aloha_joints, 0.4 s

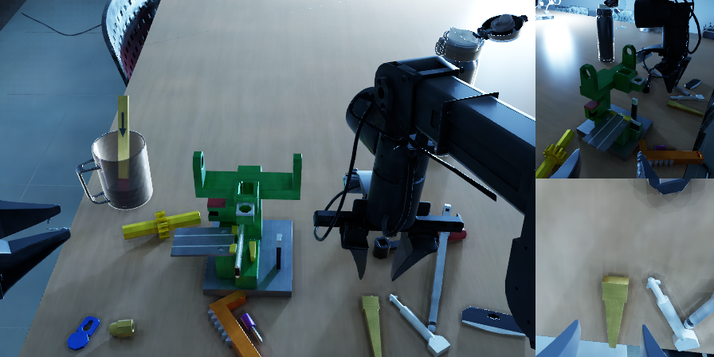R joints 18 130 119 -83 -5 16, 394 -158 63, -13 4 -99, 3 -100 -5, 36. L joints 7 73 35 21 64 20, 326 193 197, 54 -83 -12, -84 -54 -4, 34. Camera -58 -41 600, 75 3 -65, 5 -100 0
[0.130, 1.279, 0.604, 0.375, 1.123, 0.343, 0.40, 0.309, 2.264, 2.070, -1.446, -0.083, 0.279, 0.42]

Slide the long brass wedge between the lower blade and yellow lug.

[0.130, 1.279, 0.604, 0.375, 1.123, 0.343, 0.41, 0.318, 2.269, 2.045, -1.421, -0.065, 0.291, 0.42]
